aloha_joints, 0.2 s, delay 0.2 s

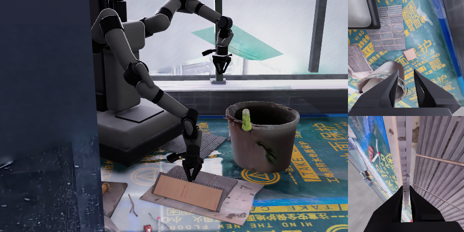R joints -42 8 -67 -44 -101 -41 -59, 492 -207 72, 28 -58 -77, -7 78 -62, 15. L joints -22 111 -20 -121 -67 -68 -10, 303 405 361, 0 -1 -100, 1 100 -1, 35. Camera 1237 -1472 878, -51 79 -34, 84 55 0
[-0.382, 1.931, -0.342, -2.105, -1.177, -1.190, -0.177, 0.39, -0.725, 0.140, -1.166, -0.772, -1.765, -0.722, -1.022, 0.17]

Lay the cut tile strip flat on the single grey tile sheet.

[-0.382, 1.931, -0.342, -2.105, -1.177, -1.190, -0.177, 0.38, -0.761, 0.216, -1.191, -0.849, -1.711, -0.740, -1.014, 0.00]
